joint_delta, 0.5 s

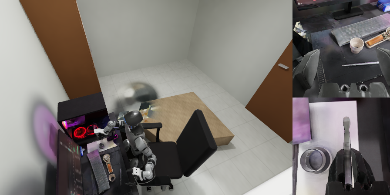R joints -12 -20 -9 -17 41 73 -18, 321 -210 62, 69 -1 -72, -5 -100 -3, 11. L joints 19 22 71 -36 -16 48 -83, 173 282 182, 90 -35 -28, -35 -94 5, 84. Camera 188 689 1372, -29 -67 -69, -92 40 0

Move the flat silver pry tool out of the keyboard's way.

R499523559716399279547489
